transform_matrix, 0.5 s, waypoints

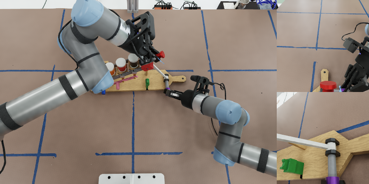R 466 -169 33, 50 51 -70, 3 -82 -58, 24. L 535 -93 230, 1 -67 -74, -100 -2 0, 18. Camera 173 -11 813, 35 -2 -94, -2 -100 2
right matrix: 0.863 0.027 0.505 0.466 -0.273 -0.816 0.510 -0.169 0.425 -0.578 -0.696 0.033; gripper: 0.024
left matrix: 0.020 -1.000 0.013 0.535 -0.742 -0.023 -0.671 -0.093 0.671 0.003 -0.742 0.230; gripper: 0.018

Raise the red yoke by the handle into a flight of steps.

right matrix: 0.863 0.027 0.505 0.466 -0.273 -0.816 0.510 -0.168 0.426 -0.578 -0.696 0.033; gripper: 0.000
left matrix: 0.020 -1.000 0.013 0.536 -0.759 -0.024 -0.651 -0.096 0.651 0.003 -0.759 0.224; gripper: 0.000
